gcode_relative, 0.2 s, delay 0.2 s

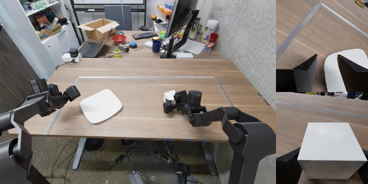R 523 -162 40, 83 38 -40, 41 -91 0, 61. L 470 410 102, 76 -3 -64, 32 -86 41, 33. Camera 13 23 632, 69 2 -72, 2 -100 -1

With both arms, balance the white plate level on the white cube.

T1 G91 G1 X-5.4 Y-2.3 Z12.5 A0.0 B-0.4 C0.0 S85.6
T2 G91 G1 X0.0 Y0.0 Z0.0 A0.0 B0.0 C0.0 S33.3
